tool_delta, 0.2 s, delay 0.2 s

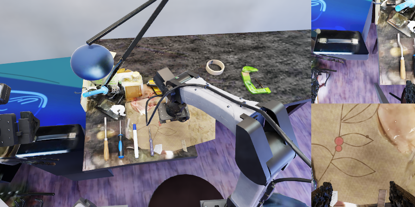R 62 626 327, -3 99 10, 99 2 16, 61. L -343 397 192, -9 82 57, 99 4 10, 94. Camera 709, 0 84 54, 100 0 0

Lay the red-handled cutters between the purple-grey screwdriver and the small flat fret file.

R539542504502497494501 L500500500500500500500
